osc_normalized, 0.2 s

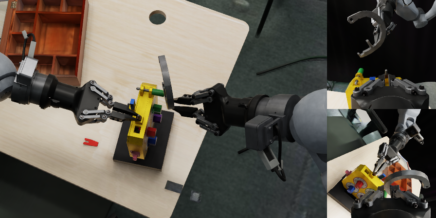R 415 146 261, 1 84 -54, 58 43 69, 13. L 383 215 198, 19 -95 -25, -98 -20 0, 8. Camera 108 33 1015, 35 15 -92, 40 -92 0

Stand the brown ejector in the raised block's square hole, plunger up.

[0.000, 0.000, 0.000, 0.000, 0.000, 0.000, 1.00, 0.000, 0.000, 0.000, 0.000, 0.000, 0.000, 0.48]
